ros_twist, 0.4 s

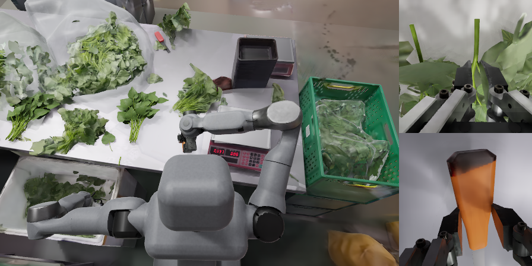R 423 74 29, 22 14 -96, -19 98 10, 35. L 137 653 -379, 4 17 -98, -97 25 0, 11. Camera -86 -6 1095, 47 1 -88, 2 -100 0

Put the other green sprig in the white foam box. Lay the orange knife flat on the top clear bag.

right_twist: {linear: {x: 0.000, y: 0.000, z: 0.001}, angular: {x: 0.00, y: 0.00, z: 0.00}}
right_gripper: {position: 0.029}
left_twist: {linear: {x: -0.001, y: 0.000, z: 0.000}, angular: {x: 0.00, y: 0.00, z: 0.00}}
left_gripper: {position: 0.005}
